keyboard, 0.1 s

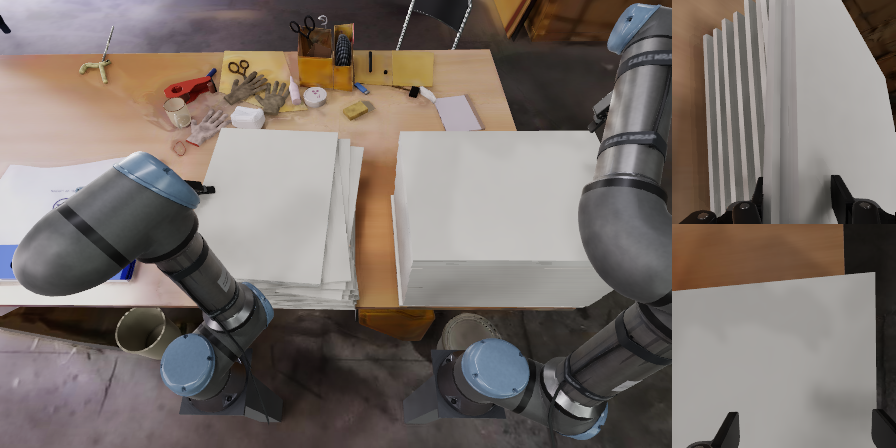R 613 637 627, -21 98 1, 98 21 -6, 88. L -397 884 653, 76 49 42, 57 -82 -6, 47. Camera 1030, -2 85 52, 100 2 0

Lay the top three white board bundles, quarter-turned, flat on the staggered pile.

L> f2 j1 z39
